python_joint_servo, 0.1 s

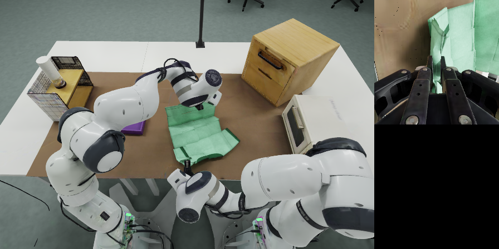R joints 53 -6 26 -149 -70 128 41, 229 35 77, 79 5 -61, 61 4 79, 12. L joints -31 12 -17 -105 34 122 8, 541 7 192, 42 20 -88, -83 -31 -47, 12. Camera -165 16 1008, 56 2 -83, 3 -100 -1
right.servo_j([0.923, -0.097, 0.458, -2.592, -1.213, 2.239, 0.716])
right.gripper.move(0.012)
left.servo_j([-0.536, 0.216, -0.303, -1.833, 0.596, 2.121, 0.138])
left.gripper.move(0.012)

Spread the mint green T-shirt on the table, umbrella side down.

right.gripper.move(0.000)
left.servo_j([-0.594, 0.137, -0.306, -1.796, 0.699, 1.985, 0.062])
left.gripper.move(0.000)
